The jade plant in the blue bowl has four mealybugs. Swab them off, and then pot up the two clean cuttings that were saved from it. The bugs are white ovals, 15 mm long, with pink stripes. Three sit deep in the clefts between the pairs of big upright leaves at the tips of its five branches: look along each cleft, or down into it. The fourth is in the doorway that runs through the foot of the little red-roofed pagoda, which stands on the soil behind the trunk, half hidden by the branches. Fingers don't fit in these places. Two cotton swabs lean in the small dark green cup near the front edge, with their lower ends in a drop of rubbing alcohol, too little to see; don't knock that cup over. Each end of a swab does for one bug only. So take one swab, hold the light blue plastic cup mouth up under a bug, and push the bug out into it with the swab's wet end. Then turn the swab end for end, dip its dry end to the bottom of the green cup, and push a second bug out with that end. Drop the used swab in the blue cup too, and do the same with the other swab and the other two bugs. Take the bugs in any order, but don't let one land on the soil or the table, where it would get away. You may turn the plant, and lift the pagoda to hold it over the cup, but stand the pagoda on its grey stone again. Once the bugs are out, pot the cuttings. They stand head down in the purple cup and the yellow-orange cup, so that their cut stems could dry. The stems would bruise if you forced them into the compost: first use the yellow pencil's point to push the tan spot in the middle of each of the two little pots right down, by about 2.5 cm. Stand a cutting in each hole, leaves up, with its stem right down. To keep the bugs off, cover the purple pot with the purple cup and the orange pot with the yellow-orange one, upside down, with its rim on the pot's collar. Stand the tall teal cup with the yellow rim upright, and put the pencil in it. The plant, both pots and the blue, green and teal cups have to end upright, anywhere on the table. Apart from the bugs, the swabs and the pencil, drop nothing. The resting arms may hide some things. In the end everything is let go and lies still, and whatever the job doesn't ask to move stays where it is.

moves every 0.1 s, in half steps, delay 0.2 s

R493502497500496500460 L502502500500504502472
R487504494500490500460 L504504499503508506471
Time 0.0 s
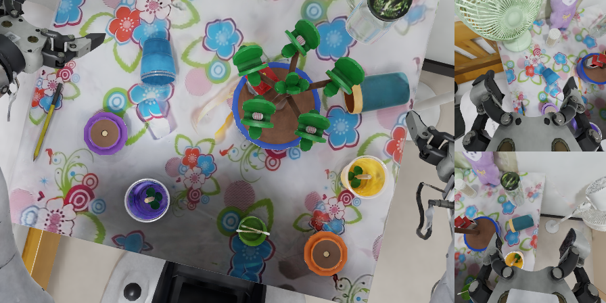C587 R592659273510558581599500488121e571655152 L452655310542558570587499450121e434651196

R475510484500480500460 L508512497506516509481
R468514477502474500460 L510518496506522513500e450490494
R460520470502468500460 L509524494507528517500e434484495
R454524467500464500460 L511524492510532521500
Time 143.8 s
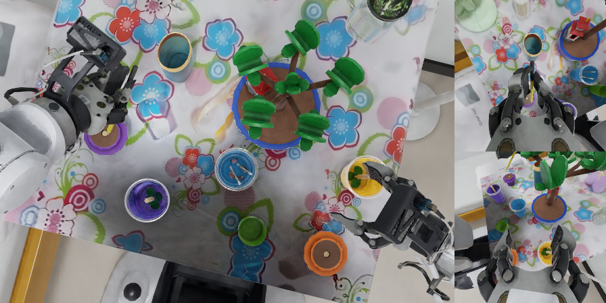C587 R553666245426546550557502582084e634592159 L475668284548571552576495436004e379595215

L537498465503512491497
L550494459506516489497
L560494445506520485497
L538496463504514489497
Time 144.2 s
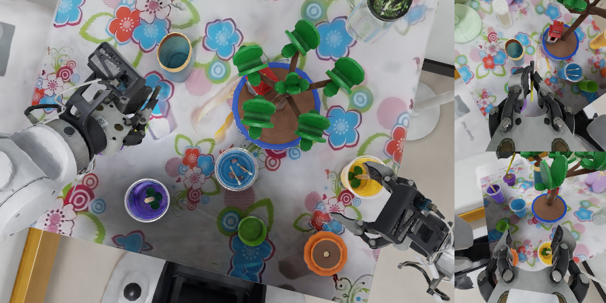C587 R553666245426546550557502582084e634592159 L483667276558565549569493428004e379596215

L537498465505512491497
L548494457506516489497
L560494445506520485497
L539496465503512491497
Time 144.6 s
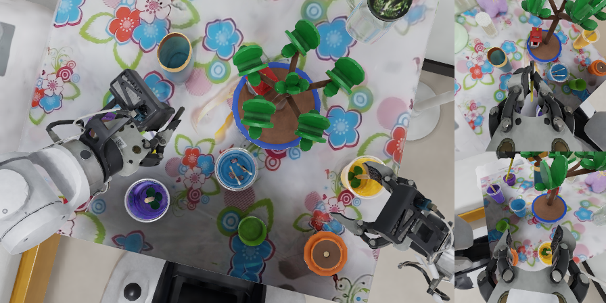C587 R553666245426546550557502582084e634592159 L491665270567559546561491422004e379599214

L537498465503512491497
L548494457506518487497
L556494448506520485497
L535500468505512491497
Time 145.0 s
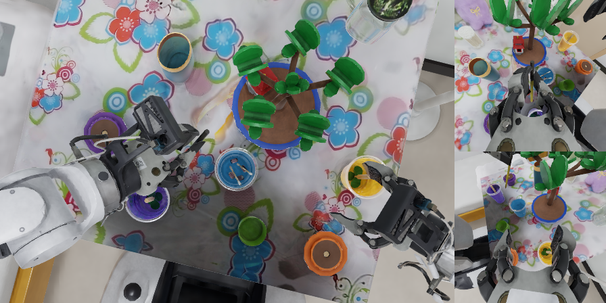C587 R553666245426546550557502582084e634592159 L500664261576551540551490415004e381604214

L537498467505512491497e512534488
L546496460506516489497e516542487
L554494450506518485497
L535498470505510491497
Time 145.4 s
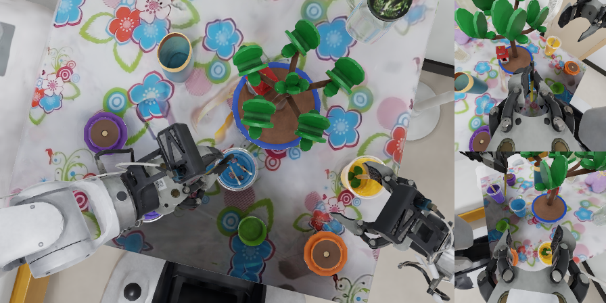C587 R553666245426546550557502582084e634592159 L511662252585542532539490408004e383611213

L535500468503512491497
L546496460506516489497
L557494452508518486497
L537496467505512491497
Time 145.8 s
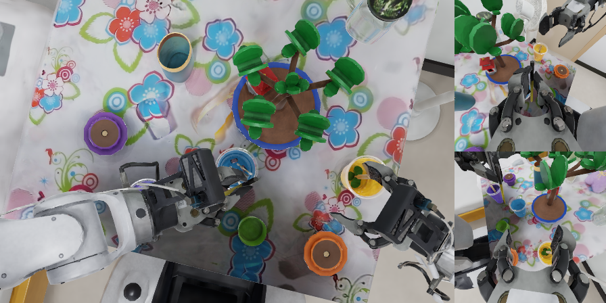C587 R553666245426546550557502582084e634592159 L519661244591534524529491405004e387618212

L537500469502512489497
L548500461506514487497
L557500452506516487497
L537500467503510491497
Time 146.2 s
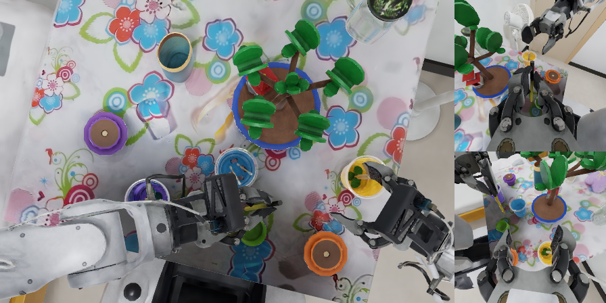C587 R553666245426546550557502582084e634592159 L528660236596525516518493402004e392624211

L538502471503510491497
L548506461506512487497
L559506451506514485497e549546488
L539506467503510491497
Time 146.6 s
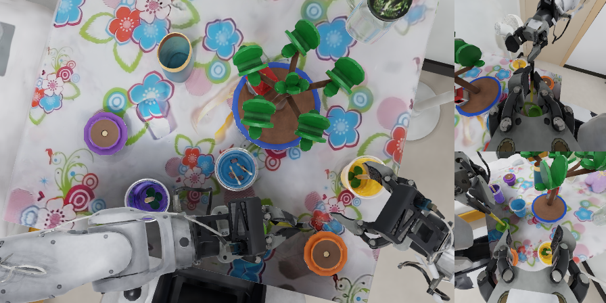C587 R553666245426546550557502582084e634592159 L537660228598516509510495401004e398631211

L537506469501508492497
L543510464504510489497
L544510462502510489497
L536508472503508491497
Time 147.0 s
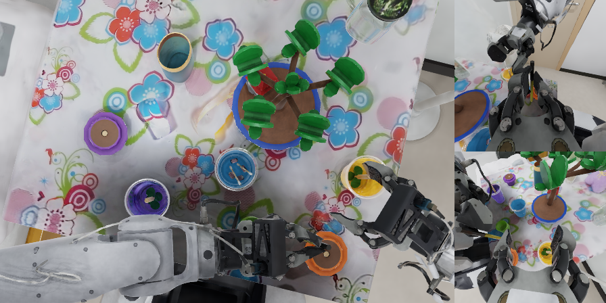C587 R553666245426546550557502582084e634592159 L545661221600508502502497400004e405637210

L529510477503508493497
L523512482501506496497
L518512487501504496497
L514510489
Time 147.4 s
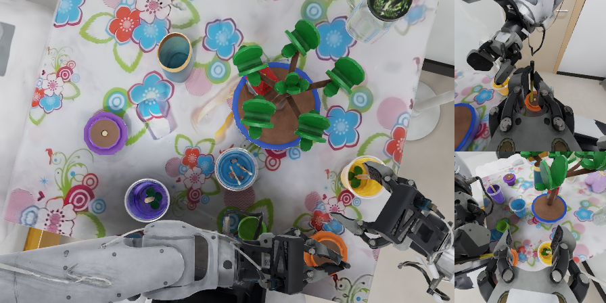C587 R553666245426546550557502582084e634592159 L551662216600503497497498400004e412641209

L512510490502504498497
L510506490
L507506495
L506510497
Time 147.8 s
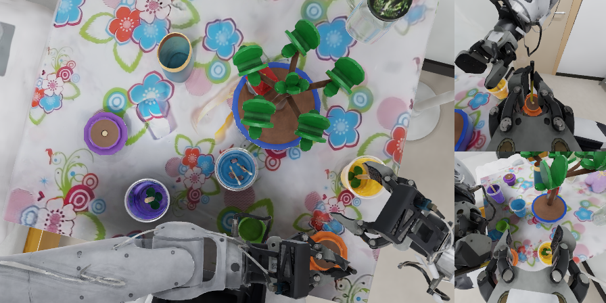C587 R553666245426546550557502582084e634592159 L554664214600501495495499400004e414643209

L506514497502502498497
L504512497
L502508500
hold
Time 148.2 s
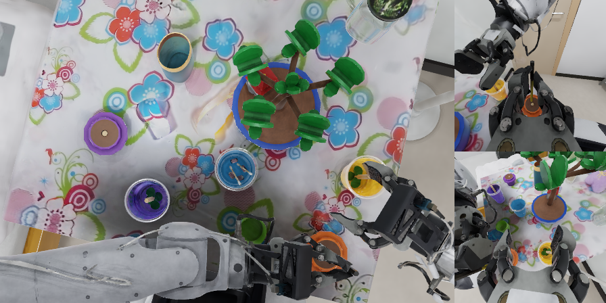C587 R553666245426546550557502582084e634592159 L554665213600500494494499400004e416644209

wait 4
L500502498500500500505
L500504498
L500510498
L500514498498500500500
L498520498
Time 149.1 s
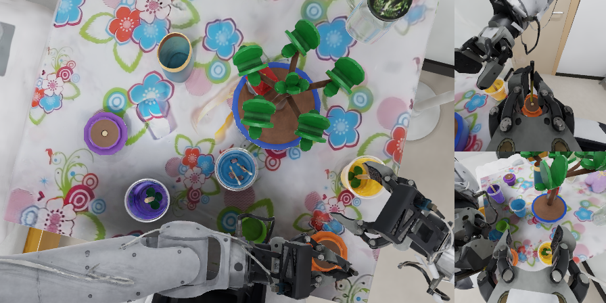C587 R553666245426546550557502582084e634592159 L555666213600499494494500400004e416644209

L498522498
L498524498
L497526496
L497522496
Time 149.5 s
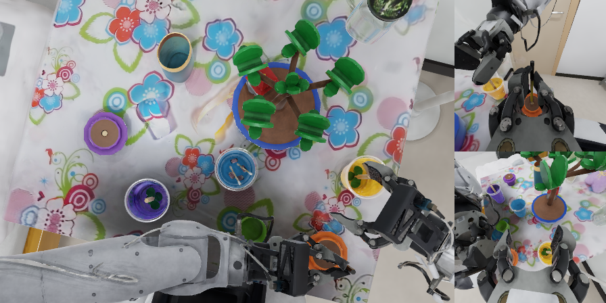C587 R553666245426546550557502582084e634592159 L554669213600499494494499400004e417644209

L498522498
L498524498
L498522498
L498518500
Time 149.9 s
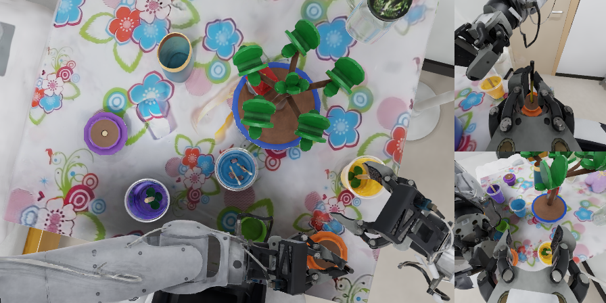C587 R553666245426546550557502582084e634592159 L554672213600498494494499400004e418645209

L498516500
L498514498
L498510498
L498508498
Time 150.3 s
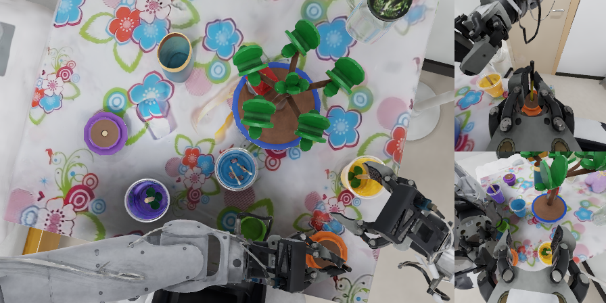C587 R553666245426546550557502582084e634592159 L554674213600499494494499400004e419645208

L498508498
L498508500
L498506500
L498506500
L498506500
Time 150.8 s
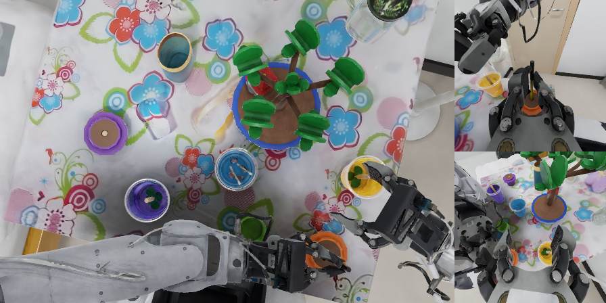C587 R553666245426546550557502582084e634592159 L554674213600499494494499400004e418645208

L498506500
L498506500
L498506500
L498506500
L498506500
L500504500
L500504500
L500504500
L500500500
L498496500
L498486500
L498476500
L502458502
L504444501
L499434506499498494500
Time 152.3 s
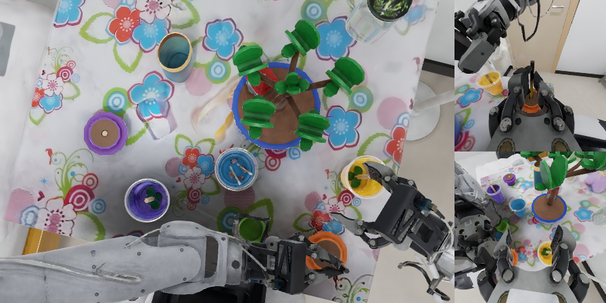C587 R553666245426546550557502582084e634592159 L554673212600502493494499400004e417644208

L490432510499496494500
L469440521501488496500
L450450531501484496500
L465470520499490496500
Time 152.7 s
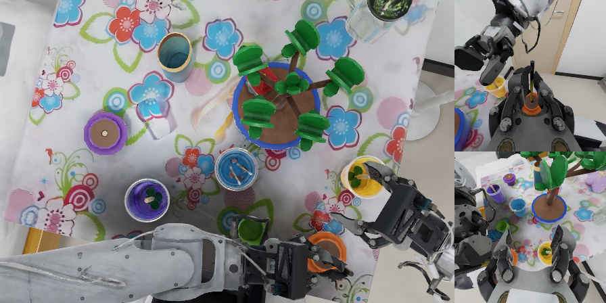C587 R553666245426546550557502582084e634592159 L551663214600501498498499400004e412642208

L463478522499490496500
L450480531501484494500
L437486537501480496500e453470472
L439488535499482496500e455470471
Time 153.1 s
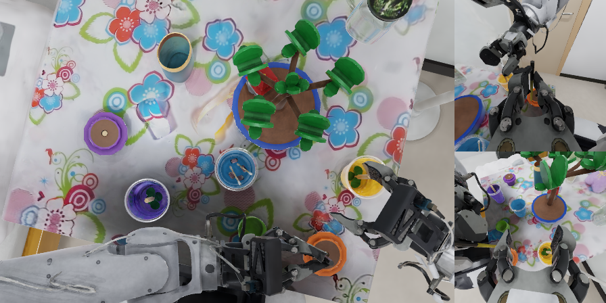C587 R553666245426546550557502582084e634592159 L541661220600501508508499400004e403637206

L437486537499482496500
L437486537501480496500
L463484521501488496500
L465486520499490496500
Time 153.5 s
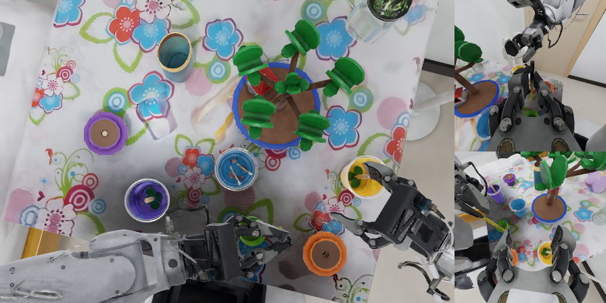C587 R553666245426546550557502582084e634592159 L528662227598501521521499402004e395631202

L451482533501484496500
L438488539502480498500
L465486520501490496500
L465486520501490496500
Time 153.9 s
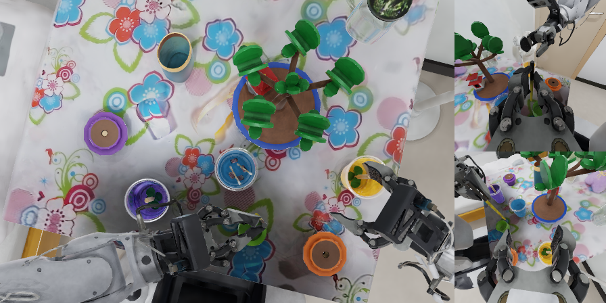C587 R553666245426546550557502582084e634592159 L518662233595501531531499405004e389625200

L450486531501484496500
L437488537501482496500
L465486522501490496500
L465488522502488498500e488482488
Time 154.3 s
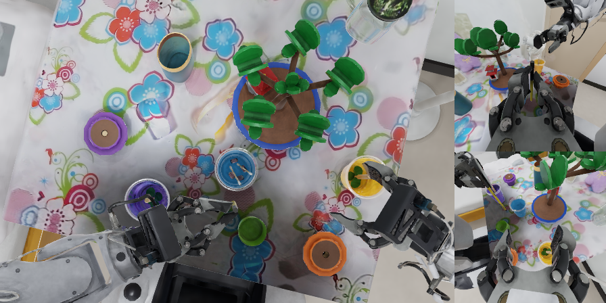C587 R553666245426546550557502582084e634592159 L508662238591500540540499409004e385619199

L451488533501484496500e484476487
L437488537501480496500
L464490524502488498500
L465490520500490498500
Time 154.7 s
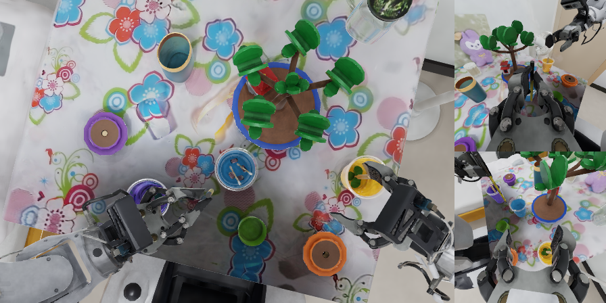C587 R553666245426546550557502582084e634592159 L500662243588499548548499412004e382615198

L449488533501484496500
L438490539502482498500
L465492522502490498500
L465490522504488497500
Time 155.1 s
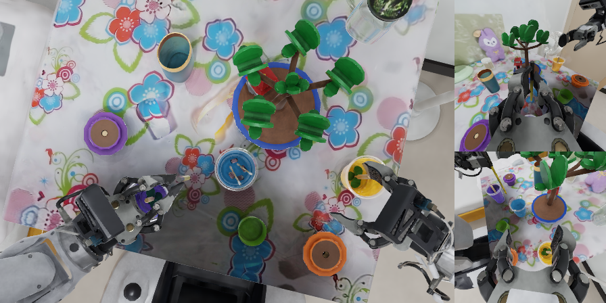C587 R553666245426546550557502582084e634592159 L488662250581500558558499419004e380610198

L450488531501484496500
L437492537502482498500
L464490524504488497500
L465492522502488498500
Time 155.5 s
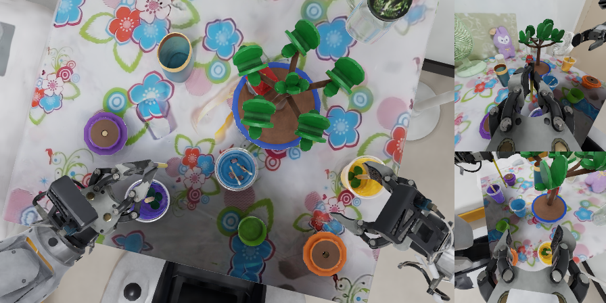C587 R553666245426546550557502582084e634592159 L478662255575499566566499425004e378606198

L451488533501484496500
L438492539502482498500
L465492522502488498500
L467492522502490498500e498494490
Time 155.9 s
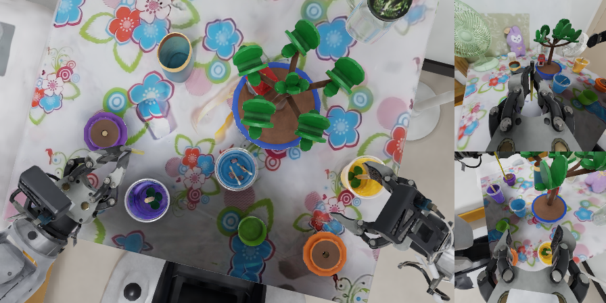C587 R553666245426546550557502582084e634592159 L468662261568499574574498432004e377602198

L460492527503488495500
L456494528504486497500
L467494520502488498500
L486490513502494498500
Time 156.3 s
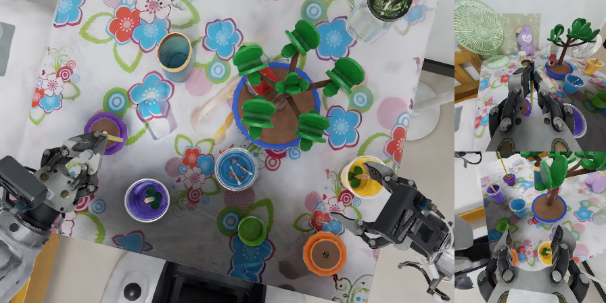C587 R553666245426546550557502582084e634592159 L460663266561499579579499439004e376601198

L490494512502496498500
L486496513504494497500
L486496513504494497500
L490496510501496496500
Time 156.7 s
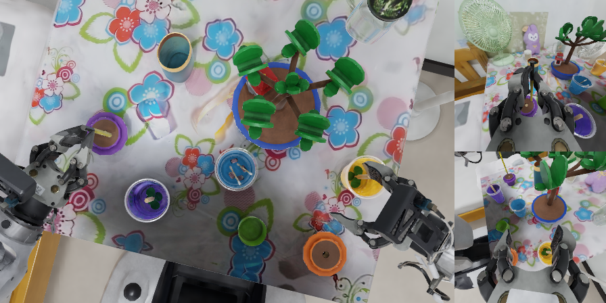C587 R553666245426546550557502582084e634592159 L456664268558499581581500442004e376600197

L491494510501496496500
L493494507
L497496507
L499500506504498497500
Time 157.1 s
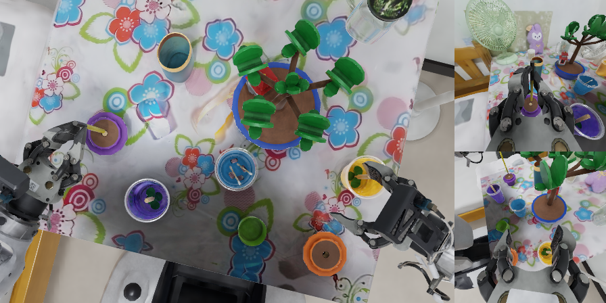C587 R553666245426546550557502582084e634592159 L453665269556499583583499444004e376601197

L503496506
L505492503
L506490501
L506490501
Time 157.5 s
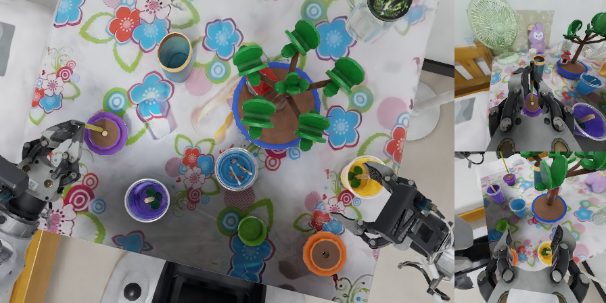C587 R553666245426546550557502582084e634592159 L452666270555499583583500445004e377602196

L504492501
L504492501
L504492501
L504492501
L504492501
L504494501
L502494500
L502496500
hold
